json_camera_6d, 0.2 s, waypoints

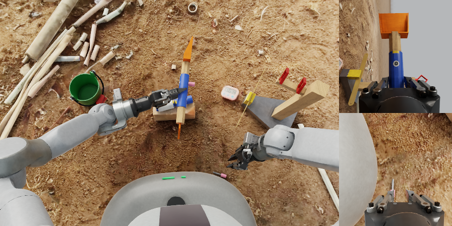R 235 198 1144, -36 37 86, 29 -83 48, 26. L 48 -76 1018, 95 -31 8, 0 -26 -97, 32. Camera 1255, 0 -26 -97
{"right": {"position": [0.235, 0.198, 1.144], "rotation": [-0.889, -0.417, -0.191, 0.287, -0.830, 0.479], "gripper": 0.026}, "left": {"position": [0.048, -0.076, 1.018], "rotation": [-0.322, -0.915, 0.244, -0.001, -0.257, -0.966], "gripper": 0.032}}

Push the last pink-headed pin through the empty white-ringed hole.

{"right": {"position": [0.245, 0.222, 1.157], "rotation": [-0.890, -0.413, -0.191, 0.286, -0.834, 0.472], "gripper": 0.025}, "left": {"position": [0.048, -0.076, 1.017], "rotation": [-0.323, -0.913, 0.247, -0.004, -0.260, -0.966], "gripper": 0.000}}
